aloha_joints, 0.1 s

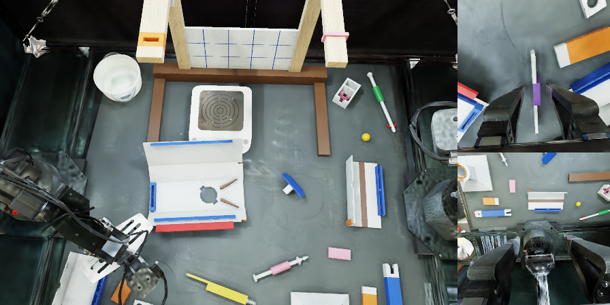R joints 1 -36 10 1 106 1, -10 -294 349, 1 16 -99, 100 1 1, 60. L joints -28 -3 49 -1 42 14, -110 248 16, -1 0 -100, -74 67 1, 32. Camera -183 23 836, 36 2 -93, 5 -100 0
[-0.497, -0.048, 0.856, -0.015, 0.737, 0.252, 0.52, 0.010, -0.632, 0.168, 0.011, 1.849, 0.024, 1.00]

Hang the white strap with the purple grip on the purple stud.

[-0.492, -0.046, 0.870, -0.018, 0.735, 0.259, 0.51, 0.010, -0.632, 0.168, 0.011, 1.849, 0.024, 1.00]
